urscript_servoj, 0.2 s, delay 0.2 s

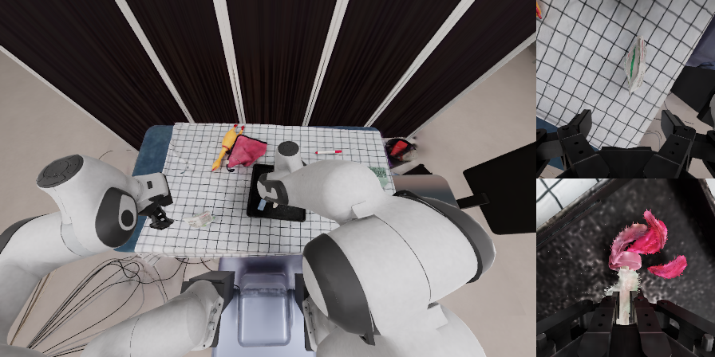R joints 26 24 -6 -130 3 154 10, 501 -81 38, -1 -2 -100, -61 -79 2, 10. L joints 22 -40 -7 -161 -6 121 37, 309 331 263, 0 0 -100, -89 -46 0, 75. Camera 194 -15 852, 38 1 -92, 3 -100 0
servoj([0.4504, 0.4273, -0.1079, -2.2717, 0.0571, 2.6849, 0.1700]) # right
rq_move(225) # right
servoj([0.3827, -0.6985, -0.1198, -2.8145, -0.0980, 2.1154, 0.6476]) # left
rq_move(30) # left

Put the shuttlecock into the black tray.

servoj([0.4188, 0.4276, -0.0750, -2.2799, 0.0757, 2.7033, 0.1612]) # right
rq_move(142) # right
